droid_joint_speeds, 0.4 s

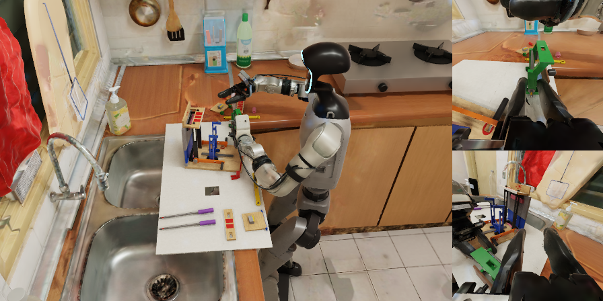R joints -14 -64 5 6 52 -2 46, 347 -189 140, 69 72 -5, 72 -67 18, 28. L joints -38 19 -46 -3 -35 25 -15, 290 -118 55, 32 -91 -28, -94 -33 -1, 15. Camera 143 1033 919, 12 -76 -64, -99 -16 0

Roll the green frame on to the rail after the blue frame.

[0.00, 0.00, 0.00, 0.00, 0.00, 0.00, 0.00, 0.61, -0.10, 0.17, 0.23, -0.31, -0.28, 0.32, -0.08, 1.00]
